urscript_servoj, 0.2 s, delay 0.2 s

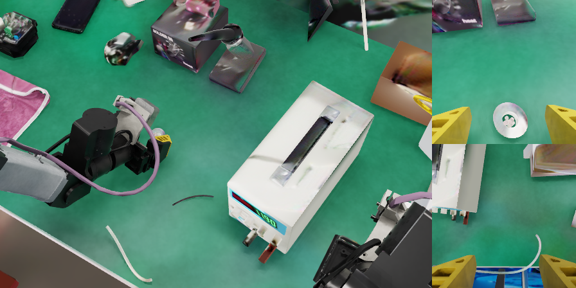R joints -12 77 98 -82 -6 -11, 283 -277 312, 49 0 -87, 0 -100 0, 52. L joints -9 106 37 39 1 0, 437 161 52, 86 -15 -49, -17 -99 0, 60. Camera 45 -201 947, 42 23 -88, 49 -87 0
servoj([-0.2180, 1.3506, 1.7092, -1.4238, -0.0991, -0.1899]) # right
rq_move(114) # right
servoj([-0.1570, 1.8420, 0.6401, 0.6871, 0.0164, 0.0058]) # left
rq_move(92) # left

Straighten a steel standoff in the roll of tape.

rq_move(115) # right
servoj([-0.1586, 1.8151, 0.6168, 0.6841, 0.0096, 0.0036]) # left
